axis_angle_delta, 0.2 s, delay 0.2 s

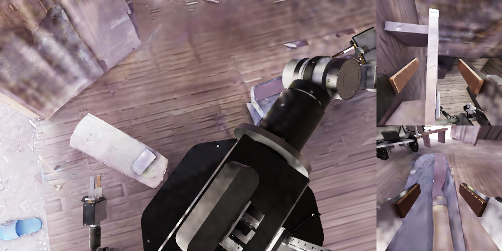R -82 -809 187, 49 71 -50, 82 -57 -1, 62. L 437 165 134, 61 -78 13, -4 14 99, 62. Camera 90 16 1359, 14 -20 -97, -80 -59 0

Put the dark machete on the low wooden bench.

right position: 0.6 1.0 -4.1; rotation: -0.02 0.03 1.00 0.5; gripper: 5.6
left position: 0.0 0.0 0.0; rotation: 0.09 -0.97 0.22 0.1; gripper: 6.3
